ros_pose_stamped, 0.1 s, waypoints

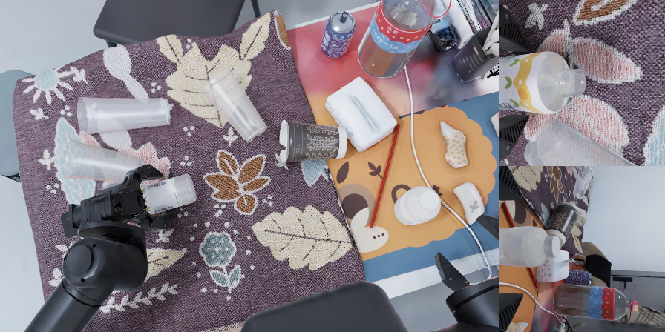R 144 -366 110, 91 37 -18, 37 -93 0, 108. L 393 162 24, 13 -41 -90, 99 -2 15, 80. Camera 159 40 1030, 23 -7 -97, -30 -95 0
right_pose: {position: {x: 0.1435, y: -0.3659, z: 0.1103}, orientation: {x: -0.752, y: -0.147, z: -0.631, w: 0.121}}
right_gripper: {position: 0.1078}
left_pose: {position: {x: 0.3926, y: 0.1615, z: 0.0239}, orientation: {x: 0.707, y: 0.673, z: -0.094, w: 0.197}}
left_gripper: {position: 0.0803}

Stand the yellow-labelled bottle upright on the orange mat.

right_pose: {position: {x: 0.1444, y: -0.3665, z: 0.1110}, orientation: {x: -0.753, y: -0.146, z: -0.630, w: 0.124}}
right_gripper: {position: 0.1074}
left_pose: {position: {x: 0.3943, y: 0.1607, z: 0.0243}, orientation: {x: 0.712, y: 0.667, z: -0.094, w: 0.198}}
left_gripper: {position: 0.0783}
